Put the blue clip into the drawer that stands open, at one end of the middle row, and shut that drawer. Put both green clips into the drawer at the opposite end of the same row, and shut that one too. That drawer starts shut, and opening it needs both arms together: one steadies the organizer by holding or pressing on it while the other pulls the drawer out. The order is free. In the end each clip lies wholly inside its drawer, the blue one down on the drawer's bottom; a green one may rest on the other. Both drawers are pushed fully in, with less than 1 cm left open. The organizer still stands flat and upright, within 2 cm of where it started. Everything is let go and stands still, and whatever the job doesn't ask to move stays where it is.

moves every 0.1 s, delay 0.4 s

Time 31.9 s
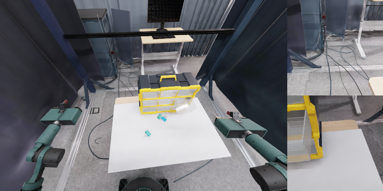C551 R602618316498545590600502501086e614630194 L395618335499515599600498502086e399634195 E500551

B503486512
B502491507
hold
hold
hold
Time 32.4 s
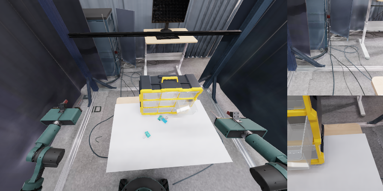C551 R601618314499545590600502500086e612630191 L394619334500515599600498501086e396634194 E500551

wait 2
R496501501e499501502
R487505506499497498500e499502507
R475509511499494496500e499504515
R462513515499492494500e499506521
R450515517499490492500e498507528
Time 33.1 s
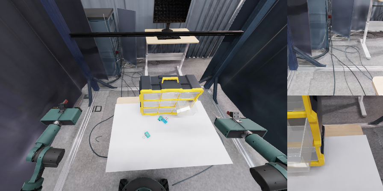C551 R600618314499545590600502500086e612631192 L394619334500515599600498501086e396634194 E500551

R441516519499489489500e497507535
R435516518500487485500e496506540
R431515516502485482500e495504542
R430515514505485480500e495502544
R431514511507485477500e495499546
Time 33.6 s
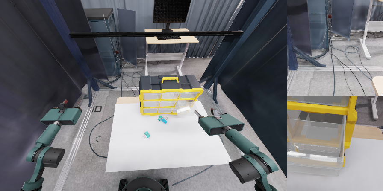C551 R581624320491547588599492515086e611633202 L394619334500515599600498501086e396635194 E500551

R435513508509485474500e493497548
R440512506512486473500e492494546
R448511506515487472500e492491546
R456509505517488473500e493489542
R462506505519489473500e492488540
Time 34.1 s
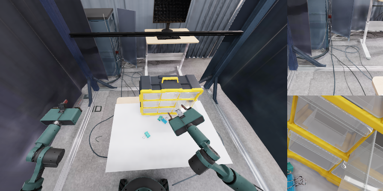C551 R544633327485545588581455537086e608634225 L394619334500515599600498501086e396635194 E500551

R470506505519490474500e493487537
R477504505519491477500e494487532
R481503506518492479500e494487528
R485502506516493482500e495488523
R490501505514494485500e496490519
